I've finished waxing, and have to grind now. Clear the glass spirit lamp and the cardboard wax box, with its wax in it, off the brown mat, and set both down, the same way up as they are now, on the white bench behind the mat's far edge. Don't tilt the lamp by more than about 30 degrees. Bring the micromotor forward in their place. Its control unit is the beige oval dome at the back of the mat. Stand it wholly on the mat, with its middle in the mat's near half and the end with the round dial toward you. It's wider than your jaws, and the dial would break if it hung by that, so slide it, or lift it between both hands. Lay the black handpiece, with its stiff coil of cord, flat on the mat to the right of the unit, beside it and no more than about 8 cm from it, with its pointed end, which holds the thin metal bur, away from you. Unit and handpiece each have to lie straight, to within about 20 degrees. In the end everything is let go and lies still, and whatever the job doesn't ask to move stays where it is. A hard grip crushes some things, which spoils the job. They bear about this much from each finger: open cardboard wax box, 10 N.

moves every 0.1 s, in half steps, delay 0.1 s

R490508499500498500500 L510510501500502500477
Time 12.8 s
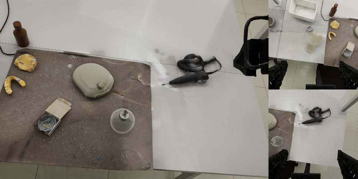C559 R588599330496588548600501507094 L411596312494589546599502510094

R482516497500496500500 L518518501502504500477
R463532492502492500500 L538538502502510498489
R447538490506490501500 L550546501506512499500
R447528488510492501500 L550536501512512500500
R447526492514492502500 L550534505514510500500
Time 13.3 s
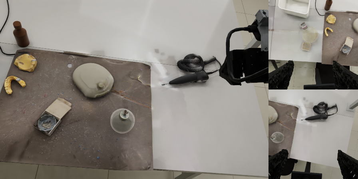C559 R582607328493590543599501515094 L418605312499590543600500503072

R446528498514494502500 L549536511516510500500
R440538497512492502500 L555544512514512500500
R457522502512496504500 L537530511514506502500
R459522504512498504500 L536526513514504502500
R453524503514496504500 L538530516516506500500
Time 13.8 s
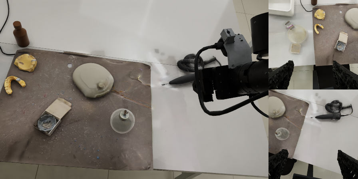C559 R570617325488589543597501524094 L429616312505589544600499491072

R440536497512492504500 L551544513514510500500
R454524499512496504500 L535530511514506500500
R455522503511498506500 L536526515516504500500
R451524505513498506500 L540528518518506501500
R439534499513494506500 L553542514516508498500
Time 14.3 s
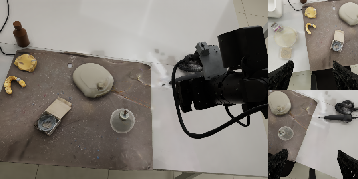C559 R560626323485589544595501532094 L439626312510588546598498482072

R453522501511496506500 L538528514514506498500
R455520503513498506500 L536526517514504498500
R448522507513496508500 L541526522516506498500
R437538499511492506500 L554542518516510498500
R451524503509496505500 L540532516512506498500
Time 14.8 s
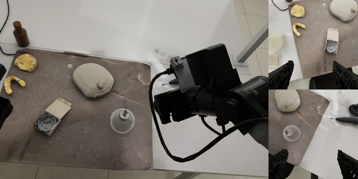C559 R550635321481588544592500540094 L449637312515587547596498472072

R450526507509498505500 L540532520512504498500
R444534508509496505500 L545536525514504498500
R437548501507494505500 L556552520512508498500
R451538503505496505500 L542542518510506497500
R454528509507498507500 L535528523512504498500
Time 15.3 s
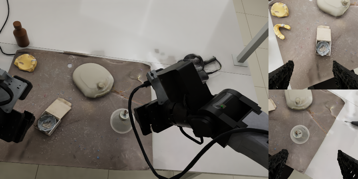C559 R539644319477587544588500548094 L459648311521586547593498463072

R458520512507500507500 L533518525513502496500
R459522506507498505500 L533522521510504497500
R465522505506498503500 L528524516508502499500
R471516506506500503500 L522520515508500499500
R477514507 L518514515508500499500
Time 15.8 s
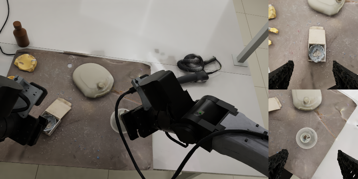C559 R532649318474586544586500551094 L466654313524584548591498458072

R483510506504502503500 L510508512508498499500
R487510504 L508506511508498499500
R487510504502502502500 L509508509506498499500
R486512502502500502500 L509512509
R484514500 L509514507504498501500
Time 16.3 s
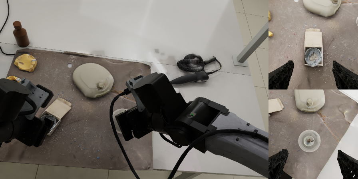C559 R529651319472585545585500552094 L469656314526583549590498456072

R486512500 L507510507
R490508503 L503506507
R495504503 L499502508
R497504504 L497502506
R498504502 L497504504
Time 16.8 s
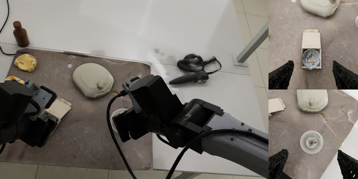C559 R527652318471585545585500553094 L470657314527582550589498455072

R498504502 L495504503
R498504502 L495504503
L497502504
hold
hold
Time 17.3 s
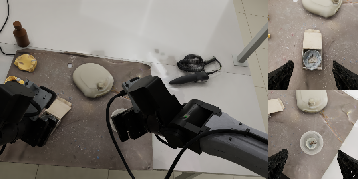C559 R527653319472585545585500552094 L470658315526582551590499456072

hold
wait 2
R498510502 L500506500
R497520506 L502512502
R490544513 L503530508
R485560520 L506544517500502500500
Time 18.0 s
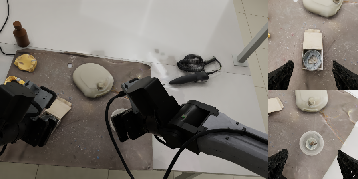C559 R527655319472585545585500552094 L470659315525582551590499457072

R480566525 L505544519
R476560529503498505500 L507536519
R476540527507498507500 L507520519507504495500
R476524523507498509500 L506516517507504495500
R483514520507498509500 L504514513505504497500
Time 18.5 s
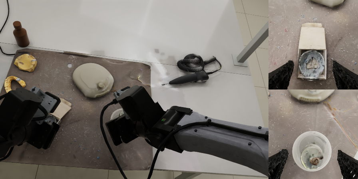C559 R525670321475586543585499552094 L471669316524583549590499457072

R486514516505498507500 L505512509504504499500
R490510511 L503506507504504499500
R495504507 L503502505
R495498507502498502468 L501498504502504498477
R497496506500498502468 L501498504500504500477
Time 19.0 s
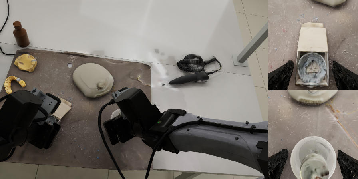C559 R523672323473585546585500552086 L471671317525582551590499457066

R499498504500498502483 L500500502500504500488
R500498502500498502492
R500498502500498502492
R499498504500498502492
hold
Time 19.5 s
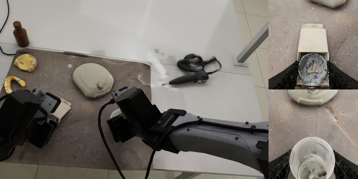C559 R523672323472584546586500552071 L471670317525582551590499456051

hold
R498490500 L502488500
R498482500 L502476500
R498462500 L502448500
R498442500 L500418500
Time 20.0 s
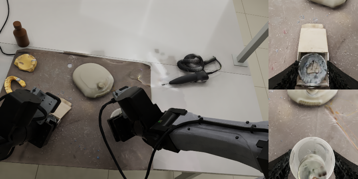C559 R523672323472585545585500552071 L471670317526582551590499456051

R498418500 L504408503
R491396507 L504414503
R489404508505500505490 L501450496
R493426505 L497474490
R500450500 L499478494
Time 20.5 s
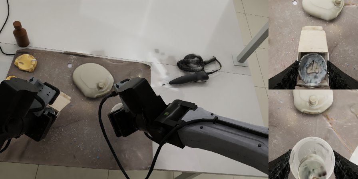C559 R523662323472585545585500552071 L471660318526582551590500456051

R502462500 L502474500
R497460504 L505470505
R493456509505500505490 L507468507505500497500
R490454511507500507490 L507470507505500495500
R488454512507500507490 L505478505
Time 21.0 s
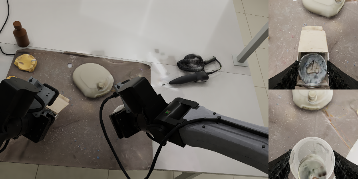C559 R525663322475587543585499552071 L471659317525583550590500456051

R488454512507500507490 L502492500
R488460510507500507490
R493476505505500505490
R500494500
R502504498
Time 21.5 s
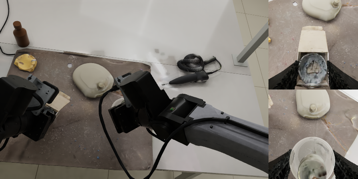C559 R523656324471584546585501553071 L471657317526582551589499455051

R502504498
hold
hold
R500502512 L502500514
R500502526500502500490 L502500529
R502502555 L502502557500498502500
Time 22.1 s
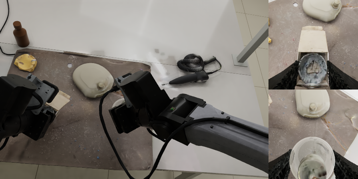C559 R523656324472584546585500552071 L471656319526582551590499456051

R499504577498504500490 L501510575500498502500
R497510578498504498490 L503514577
R497514578 L504512579500500502500
R495514578498502500490 L508508584
R495514586 L507508590502502500500
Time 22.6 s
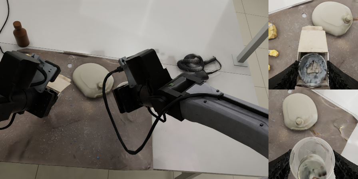C559 R525655338474584547588500548071 L470656333524582551592498460051

R494512568 L504512567
R494514566498500500490 L505516563500502502500
R494516570498500500490 L506518570
R496518584496502499490 L506518584497500504500
R499522564 L501524563
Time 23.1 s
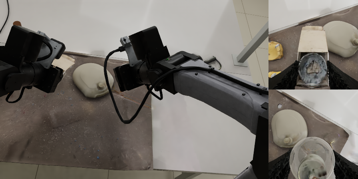C559 R525654354475583550589500545071 L471654350524581554592498462051

R501524561494502499490 L500528557493500505500
R499526563492502499490 L500532557491502505500
R499526577492504499490 L499534573491500505500
R501528563492502497490 L496536554491500505500
R503530559492502497490 L496538552491502505500
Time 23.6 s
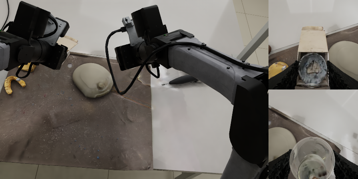C559 R525653370477583551591500541071 L472653367523579557593498464051

R503532561490502497490 L500540555489502504500
R501534575492504499490 L502538571491500505500
R503536559492502499490 L498542552489500504500
R506542553490504499490 L497546548487500506500
R502546553490504499490 L498550554487500506500
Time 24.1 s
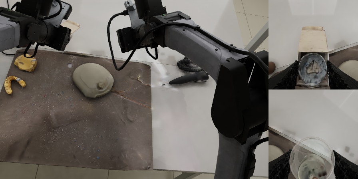C559 R526653385479582553592500538071 L472652382522579558594498467051

R500546567490504499490 L500550571489500506500
R501548549490502499490 L497554546487500506500
R504568531490502499490 L496572530485502506500
R502584512488500496490 L495584518485502506500
R498590512490498499490 L499590522485502506500
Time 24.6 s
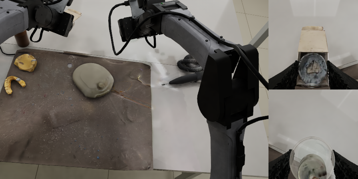C559 R527655395480583553594500535071 L472653395520578559595499469051

R496576514492498499490 L498582512487502506500
R496562514 L500578500487502504500
R494550515 L499572492489504504500
R492546515 L499572492492504503500
R492552513 L499576492492504503500
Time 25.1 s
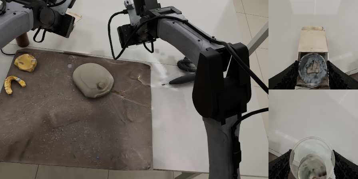C559 R528663396482585549594499535071 L472658398520580557595499469051

R495560507 L499582492492502503500
R495568503 L499586492491502505500
R498572500 L501590490491504505500
R498576498494498501490 L499590490491502505500
R499574496494498499490 L499584490491502505500
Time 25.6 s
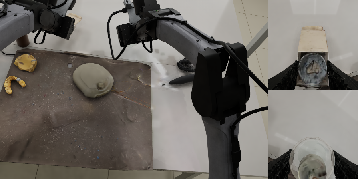C559 R527664397481583552594499535071 L472661398520580557595498469051

R499568496494498499490 L501574492491502505500
R501560496494500499490 L499570492493502505500
R501558496494500499490 L499566492493502503500
R501558494494500499490 L499562492493502503500
R501558494494500499490 L499562490493502505500
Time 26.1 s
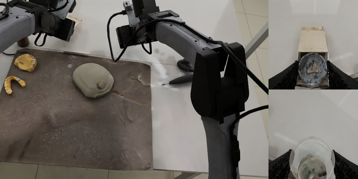C559 R527666398481583552593499536071 L472663399520580556595498469051

R501552492492500499490 L499558490491502505500
R501534496 L499542492493502503500
R498508500 L501518496
hold
hold
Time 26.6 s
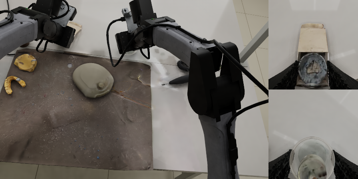C559 R527673397481585550593500536071 L471671398519582554595499468051

hold
hold
R500502498500500502523 L501498496500500500521
R500500500500500502523 L501498496500500500521
R500502498500500500516 L500494498500500500512
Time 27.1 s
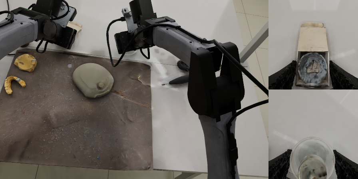C559 R527673397480584550593500536084 L471672397519583553595499468065

R503504496 L501486504
R503504496 L502488502
R503504496 L502488502
R505490495 L501482504
R505478493 L502478502
R509452483 L501466504
R512428473 L501456504
R521408457 L501442504
R529384444 L501432504
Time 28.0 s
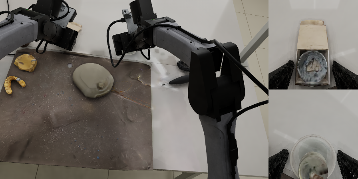C559 R527673395481586548593500536092 L471672397519583552595499468071

R529376444 L499430504
R534394450506488499460 L500420502
R541422455503474496460 L500406502
R547454456497460492469 L507396497504500499522
R551470457496450489490 L510394489506498499522
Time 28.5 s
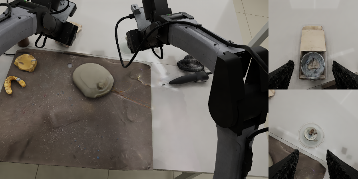C559 R533660387479585548591500541051 L471666397519584551595499468077

R545472456496442489494 L511406481504490499512
R539468453497438490500 L516416476502482498500
R537462453499434492500 L522432471502472498500
R536462451499434492500 L523448465500466498500
R538464449499434492500 L520460459500460500500
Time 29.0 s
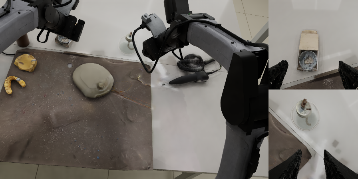C559 R545662383472589536576497565043 L475658395516584552596498473093

R536466449497434492500 L515468456498458500500
R536464449497434492500 L510470457498456500500
R536462451499434494500 L508468459500454500500
R535462457499434494500 L506468456500454500500
R537466457499434494500 L507466454500454500500
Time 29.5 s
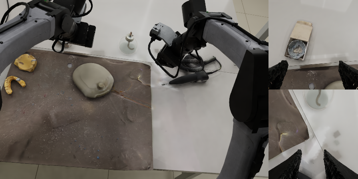C559 R554663377468592523549496587043 L482658387506585552600498492093

R537472455495434493500 L507466454500454500500
R538484451491434493500 L505468454500454502500
R538494447487434492500 L503468454500454502500
R539502443485434492500 L504464456502454502500
R537504441483436493500 L503462464504456503500
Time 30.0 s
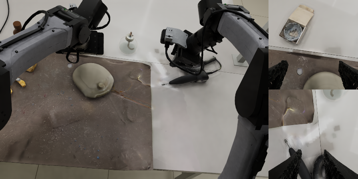C559 R564660375468594513515492598043 L487659379494587548599499513093

R533500442485442494500 L502464470504460503500
R528496448485452494500 L496476475501466504500
R525494451485458494500 L489490478499472506500
R523494457487466494500 L485504480497476508500
R520494459487470494500 L485512482497480508500
